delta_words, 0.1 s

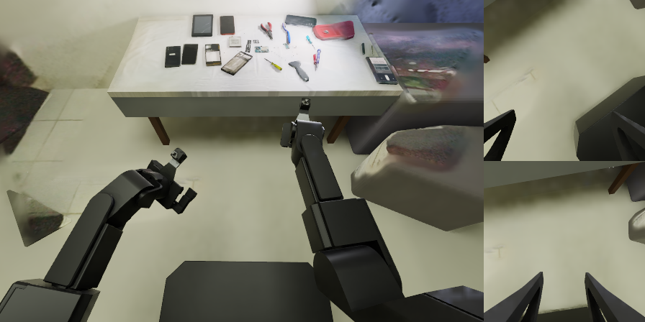R 175 561 410, 9 85 51, 99 0 -17, 45. L -169 558 247, 29 85 43, 79 4 -61, 99. Base. Camera 644, 1 86 50, 100 -1 0

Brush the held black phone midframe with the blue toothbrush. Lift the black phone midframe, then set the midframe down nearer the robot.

R left 11 down 1 away 2 tipnear 1 ccw 1 close 1 L right 1 down 3 near 6 tipnear 1 cw 1 tipleft 1 B500500500
